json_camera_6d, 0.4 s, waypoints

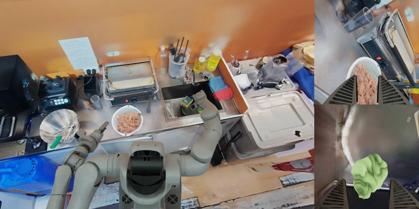R 417 38 1607, 34 28 90, -40 -82 41, 88. L -331 138 1162, 20 -39 90, 49 -75 -44, 42. Camera 1450, 2 -51 -86
{"right": {"position": [0.417, 0.038, 1.607], "rotation": [-0.853, 0.496, 0.164, -0.398, -0.821, 0.409], "gripper": 0.088}, "left": {"position": [-0.331, 0.138, 1.162], "rotation": [-0.849, -0.527, -0.041, 0.489, -0.754, -0.438], "gripper": 0.042}}

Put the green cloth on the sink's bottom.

{"right": {"position": [0.403, -0.007, 1.515], "rotation": [-0.853, 0.495, 0.163, -0.398, -0.820, 0.410], "gripper": 0.090}, "left": {"position": [-0.331, 0.137, 1.162], "rotation": [-0.848, -0.528, -0.041, 0.490, -0.753, -0.439], "gripper": 0.044}}
